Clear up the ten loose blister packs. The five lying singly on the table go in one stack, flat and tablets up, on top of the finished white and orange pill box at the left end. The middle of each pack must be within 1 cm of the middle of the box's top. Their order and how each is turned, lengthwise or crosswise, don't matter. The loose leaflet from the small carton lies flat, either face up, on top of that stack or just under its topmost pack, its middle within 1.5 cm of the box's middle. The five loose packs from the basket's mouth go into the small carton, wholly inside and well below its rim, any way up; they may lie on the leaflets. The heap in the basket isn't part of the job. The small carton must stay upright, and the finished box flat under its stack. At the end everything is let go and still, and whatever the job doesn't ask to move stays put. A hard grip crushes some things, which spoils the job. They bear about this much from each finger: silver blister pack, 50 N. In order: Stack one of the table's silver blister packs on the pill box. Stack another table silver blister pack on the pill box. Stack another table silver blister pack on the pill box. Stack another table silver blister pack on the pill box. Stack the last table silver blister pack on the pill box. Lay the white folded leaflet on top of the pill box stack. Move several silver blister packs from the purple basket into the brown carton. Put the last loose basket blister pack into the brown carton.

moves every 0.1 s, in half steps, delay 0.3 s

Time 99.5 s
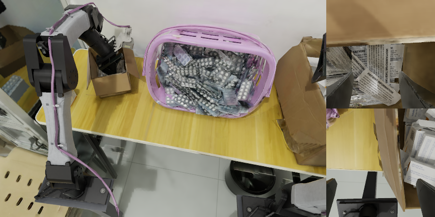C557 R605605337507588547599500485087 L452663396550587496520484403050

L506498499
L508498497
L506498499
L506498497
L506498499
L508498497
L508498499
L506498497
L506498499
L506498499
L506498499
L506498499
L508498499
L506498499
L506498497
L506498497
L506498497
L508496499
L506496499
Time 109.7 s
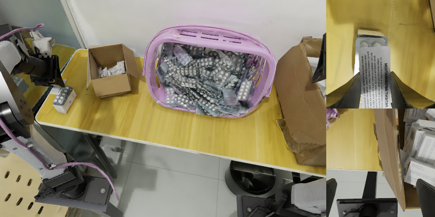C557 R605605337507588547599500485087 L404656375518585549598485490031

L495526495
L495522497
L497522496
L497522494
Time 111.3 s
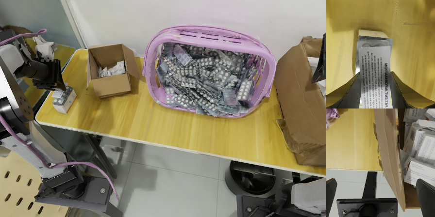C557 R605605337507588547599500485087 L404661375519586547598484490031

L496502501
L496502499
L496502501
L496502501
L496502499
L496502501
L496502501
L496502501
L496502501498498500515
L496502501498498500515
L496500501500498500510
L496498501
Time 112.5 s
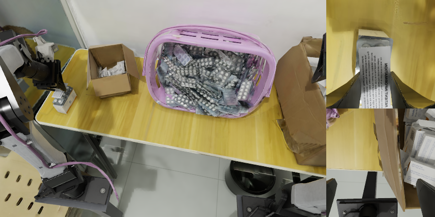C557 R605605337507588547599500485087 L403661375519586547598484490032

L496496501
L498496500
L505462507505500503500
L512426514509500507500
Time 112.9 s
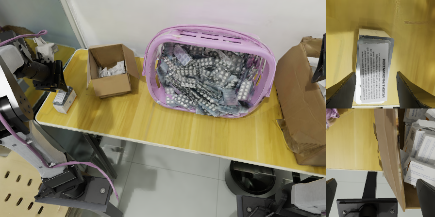C557 R605605337507588547599500485087 L403662374519586547598484490045

L528402508511500506500
L537384506515500508500
L559408490513508508500
L572442480510516509500
L580470469505520507500
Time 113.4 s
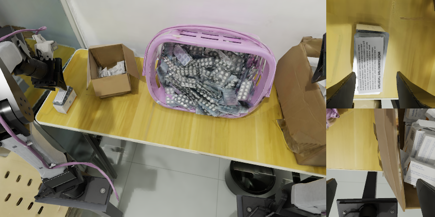C557 R605605337507588547599500485087 L406654373518587546598485489045

L560490468499514504500
L560498470501518506500
L568500470506526509500
L567496475508528509500
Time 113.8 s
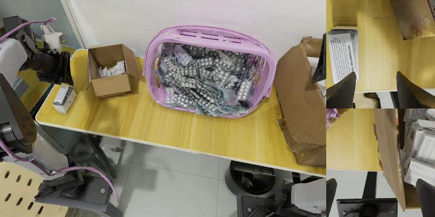C557 R605605337507588547599500485087 L416648371519585549597489480045

L567490479512532512500
L571494478512534514500
L563496479510530513500
L563496479510530513500
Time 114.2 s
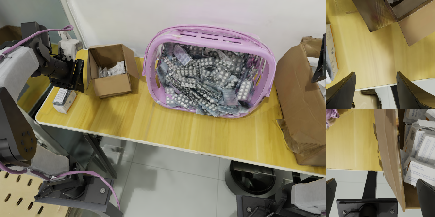C557 R605605337507588547599500485087 L426650366523586546594492467045

L567498479512532514500
L561498478510530513500
L563496477510530513500
L567498479512532512500
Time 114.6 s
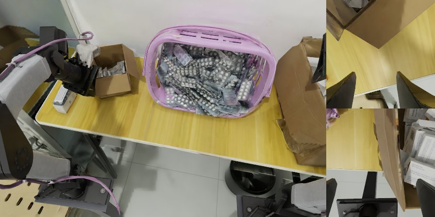C557 R605605337507588547599500485087 L437651363527585545587498451045

L562498480512530510500
L562498480512530512500
L568498481512532514500
L560496482510528511500
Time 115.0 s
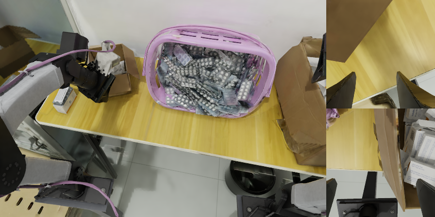C557 R605605337507588547599500485087 L450653359531585542575505434045

L560498482510528511500
L566500483512532512500
L560502484510528511500
L560506484508528513500
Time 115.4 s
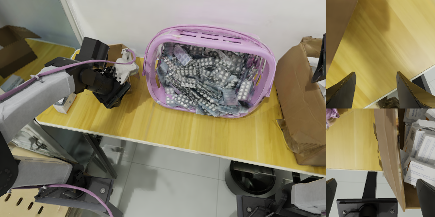C557 R605605337507588547599500485087 L460653356533585540563511423045

L566508485509530515500
L559506488510528513500
L563498492512530510500
L572492494514532510500
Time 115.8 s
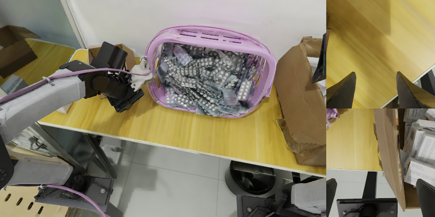C557 R605605337507588547599500485087 L472655353536586536545518413045

L568490497512530508500
L575484502515530508500
L582482503517532507500
L575480502515530506500
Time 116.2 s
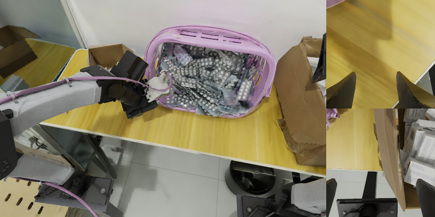C557 R605605337507588547599500485087 L482659349536588531528522406045

L577484501513532506500
L585482502515534508500
L577482501515530506500
L579484499515532506500
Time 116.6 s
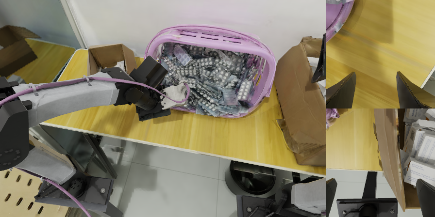C557 R605605337507588547599500485087 L492660348537589529511526404045

L585484500515534506500
L579482499513532504500
L581486497513534506500
L585486498513536508500
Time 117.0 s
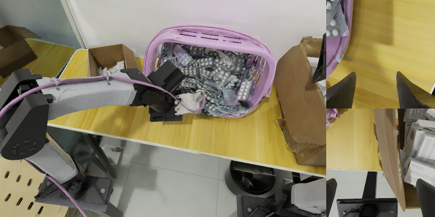C557 R605605337507588547599500485087 L504661348537589526492530405045

L572486496511530506500
L563492504509526507500
L561494516509524505500
L562498534509518503500
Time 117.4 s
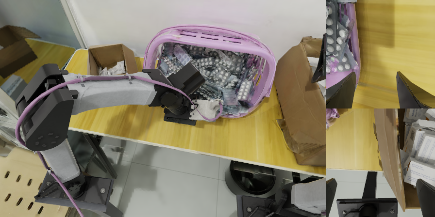C557 R605605337507588547599500485087 L516662347538590523474534409045

L554506542507514503500
L542508548504508501500
L534508549502506500500
L521502543
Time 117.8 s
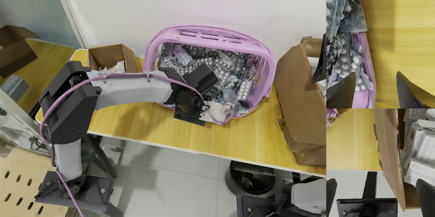C557 R605605337507588547599500485087 L525664351537590522465535413045

L518500536
L519498527
L520498523
L517496515
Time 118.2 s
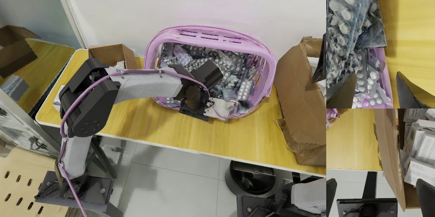C557 R605605337507588547599500485087 L527668358535591522463535414045

L517494515
L519494515499500496500
L519494517
L517498517
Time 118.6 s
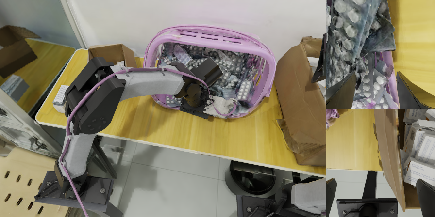C557 R605605337507588547599500485087 L528669361535591522462535414045

L515498518
L514494514
L514490510
L513486506
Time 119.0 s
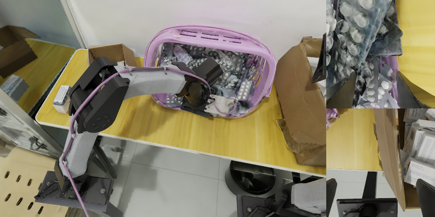C557 R605605337507588547599500485087 L529671363535591522463535414045

L515486506
L511490502
L509494503
L506494501
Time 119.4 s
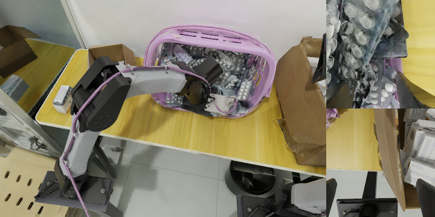C557 R605605337507588547599500485087 L530671364536591522463535414045

L506494501
L507494503
L507494503
L507494503
L506494501
L506494501
L504494501
L504496501
L504496501
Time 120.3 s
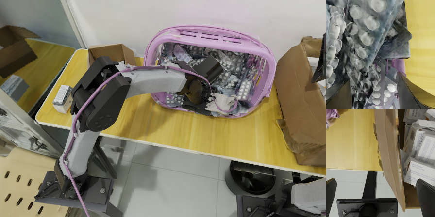C557 R605605337507588547599500485087 L530670364536591522463535414045

L504496501
L504496501
L502496500
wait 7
L502498502498500500538
L502498502498500500538
L502500502500500498522
L500504498
L500506498
